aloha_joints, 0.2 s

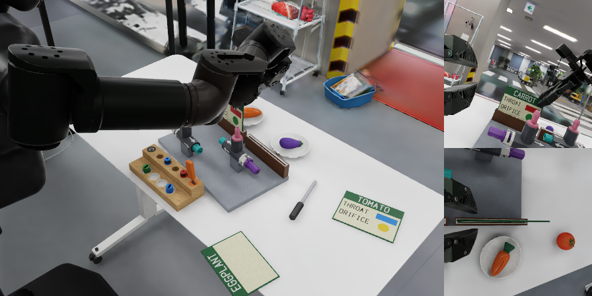R joints -78 -17 79 -51 -23 29 62, 614 -44 145, 6 49 -87, 99 -12 0, 26. L joints 31 49 -34 -140 -44 37 28, 368 166 206, 98 -18 -3, -10 -37 -92, 25. Camera -183 -805 890, 53 56 -64, 73 -69 1
[0.533, 0.856, -0.591, -2.438, -0.770, 0.651, 0.484, 0.26, -1.368, -0.304, 1.380, -0.888, -0.406, 0.510, 1.079, 0.27]

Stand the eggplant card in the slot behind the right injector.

[0.533, 0.856, -0.591, -2.438, -0.770, 0.651, 0.484, 0.27, -1.393, -0.356, 1.374, -0.969, -0.415, 0.552, 1.097, 0.27]
